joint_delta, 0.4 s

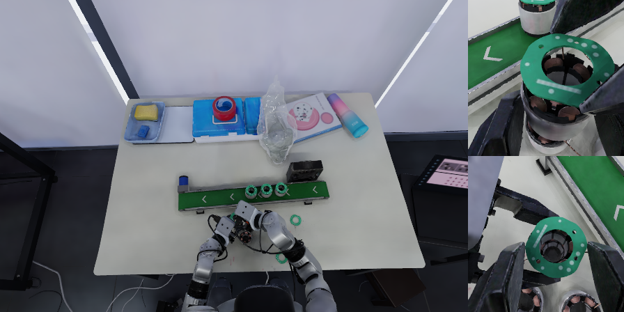R joints -47 -10 28 -7 0 73 43, 309 52 117, 29 65 -70, 91 -41 -1, 43. L joints -5 15 -11 -18 -3 36 -25, 312 62 74, 73 -53 -43, -58 -82 2, 44. Camera 51 51 1084, 46 1 -89, 0 -100 -2

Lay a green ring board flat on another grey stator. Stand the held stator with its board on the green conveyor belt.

R506504504517497481494489 L500500500500500500500489
